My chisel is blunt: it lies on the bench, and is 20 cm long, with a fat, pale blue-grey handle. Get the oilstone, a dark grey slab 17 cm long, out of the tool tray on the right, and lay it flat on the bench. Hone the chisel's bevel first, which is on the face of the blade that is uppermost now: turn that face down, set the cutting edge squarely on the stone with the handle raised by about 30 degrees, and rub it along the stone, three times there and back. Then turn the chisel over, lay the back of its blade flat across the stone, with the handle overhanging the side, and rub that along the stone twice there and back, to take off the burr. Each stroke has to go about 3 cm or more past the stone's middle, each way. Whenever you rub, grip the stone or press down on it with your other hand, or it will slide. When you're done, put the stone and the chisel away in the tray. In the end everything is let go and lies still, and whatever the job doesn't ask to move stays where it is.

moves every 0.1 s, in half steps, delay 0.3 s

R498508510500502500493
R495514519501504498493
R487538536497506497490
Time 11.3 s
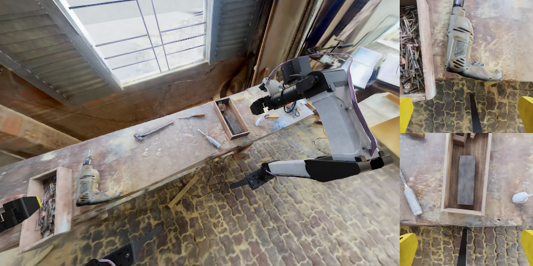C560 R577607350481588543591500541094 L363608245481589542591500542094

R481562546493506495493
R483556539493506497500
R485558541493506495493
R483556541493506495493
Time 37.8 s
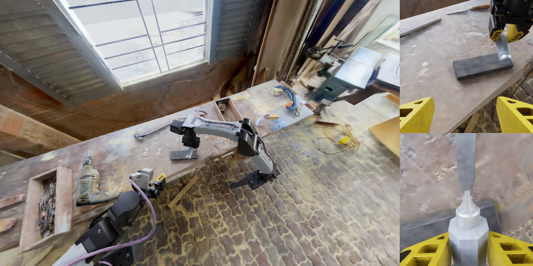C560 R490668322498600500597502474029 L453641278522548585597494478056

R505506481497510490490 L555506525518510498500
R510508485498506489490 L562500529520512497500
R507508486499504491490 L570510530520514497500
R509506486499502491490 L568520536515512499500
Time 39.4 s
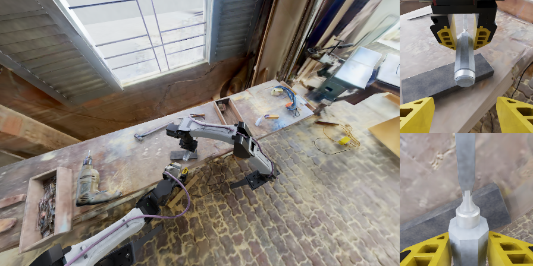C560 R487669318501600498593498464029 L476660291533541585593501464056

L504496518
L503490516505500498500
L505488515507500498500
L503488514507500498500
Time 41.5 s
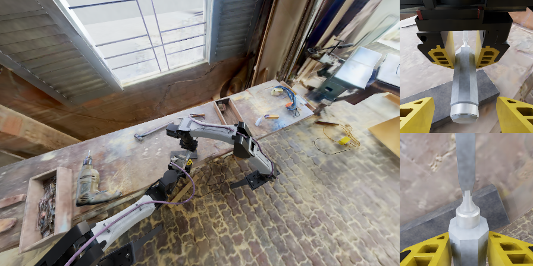C560 R488669318502600499593498464029 L481663303533537587593500464056

L503522514494500504500
L501520513494500504500
L500520511494500504500
L500520511494500504500
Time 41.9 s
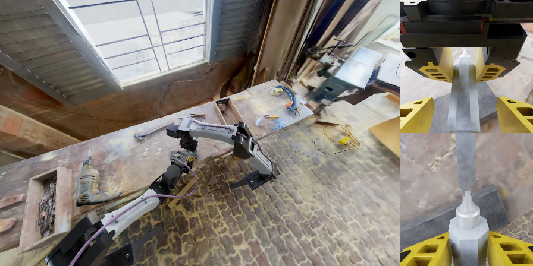C560 R488669318502600499593498464029 L483664308534536587593500464056

L502520511494500504500
L502520511494500504500
L500518506494500504500
L497518501494500504500
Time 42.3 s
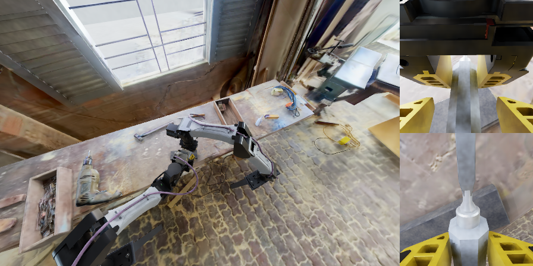C560 R488669318502600499593498464029 L484665310533536587593500464056

L497516497494500504500
L495514496494500504500
L495514496494500504500
L495514496494500504500
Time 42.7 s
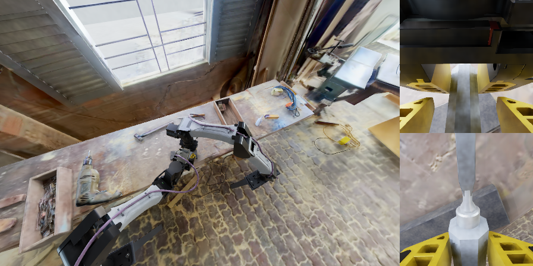C560 R488669318502600499593498464029 L485665312534536587593500464056

L497512497496500505460
L496508499497500503460
L498504499499500502463
L500504500499500502472
L500504500499500502472
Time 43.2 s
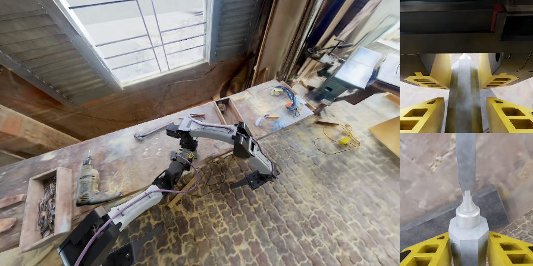C560 R488669318502600499593498464029 L485666312533538586593500464033

L500504500499500502472
hold
hold
hold
hold
hold
L499504497
hold
L501504498
hold
hold
hold
hold
L501504498
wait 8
R499500497500500500527
R499500497500500500527
R501500498500500500524
R503502497 L503478503503500493490
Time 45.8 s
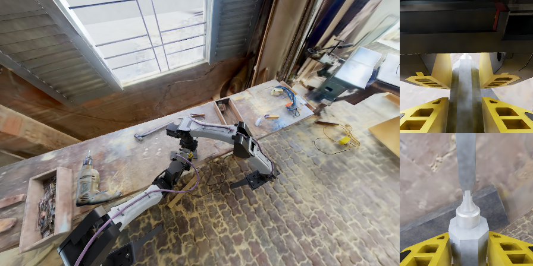C560 R488669318502600499593498464030 L484667312533538586593501464029

R505502498 L506456507509498488490
R505502498 L507454509511498487490
R511494500498496495500 L505454508511498489490
R518488503498496495500 L504456508511498489490
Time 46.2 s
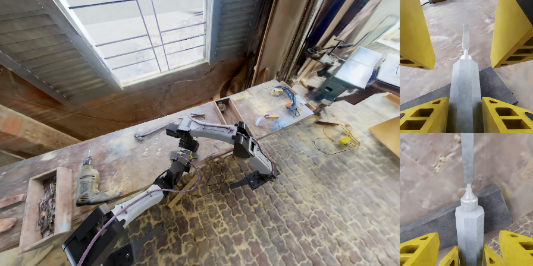C560 R487668318501600500593499463054 L484673310531545584593504463029

R524468515498494495500 L501460503508498490490
R531454526498492495500 L500464496505498491490
R529440536501482498510 L494476483500498494490
R532440546502474501510 L488490470493500495490
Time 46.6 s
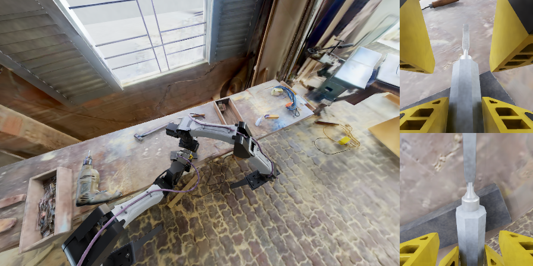C560 R487668318501600500593499464054 L484671311532542585593503463029

R537454537504462501512 L478498462482500496490
R539462527506452502507 L474498460472502494490
R541468515506444502510 L471492468459502489490
R539478515507440503507 L467490473450502486490
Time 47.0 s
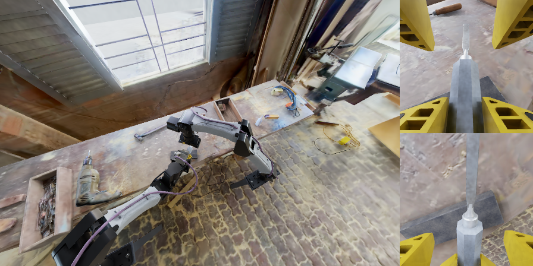C560 R489661324500600500596500470065 L482667309533540585593500464029

R537488514508440501509 L457488484444498483490
R539492517508440501505 L456484492441494480490
R537490520508440501500 L460474494442494478490
R537488520507440503500 L464472489443494476490
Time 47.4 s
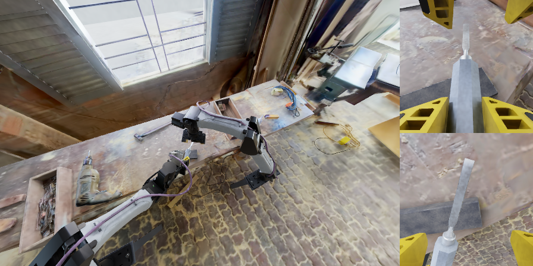C560 R495657325499600501600501495077 L479662305537550578592488464029

R536488518507438503500 L466472483443494476490
R539488517507438503500 L465474480443492476490
R537490516507438503500 L463476478443490476490
R536490518507440503500 L463476478443490476490
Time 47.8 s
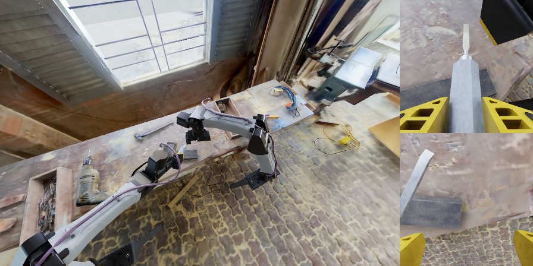C560 R500657326500600502598500522081 L473655307541561568591469473029

R530492516509440505500 L463474478443490475490
R525494514509440505500 L463476478443490475490
R511498504510442508500 L466484477443488475490
R497500501509442510500 L467496475439488475490
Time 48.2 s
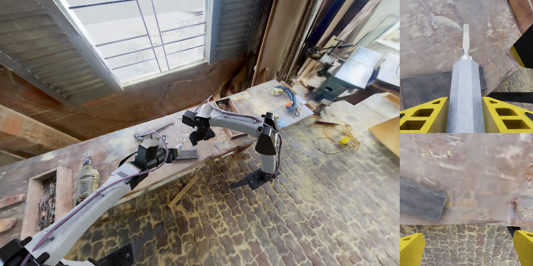C560 R506656327498600503588500548081 L467648308545569557587453487029

R486506493508442514500 L467510473437488474490
R478508490508442514500 L467522475435488474490
R472510479507440515500 L467530475435488474490
R467508473506440517500 L469526475435488474490
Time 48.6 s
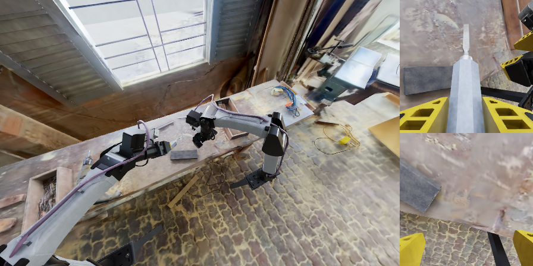C560 R508656327495600505572500569081 L461637310552570549580440502029

R466508470504440517500 L471522474436486472490
R466506472504440518500 L471518474437486470490
R465508474504440518500 L469518474437486470490
R466508470504440518500 L469520474437486468490
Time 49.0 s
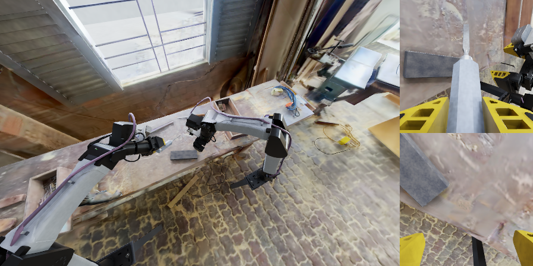C560 R506659324491599507551499586081 L455634311558572539570432522029

R466508470504440518500 L471522474437486468490
R465506468504440518500 L472524472436486465490
R466508470502446518500 L473522475438486466490
R467510473502452518500 L470522476437486464490
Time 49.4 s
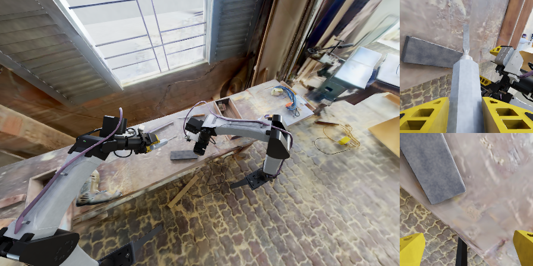C560 R502661320484599505526499597081 L449631312564570531558429541029

R469516480499466515500 L470522476439484464490
R470522484498476512500 L472522477437484462490
R471528487497484507500 L473524475438484460490
R473542488496490505500 L474524478439484458490
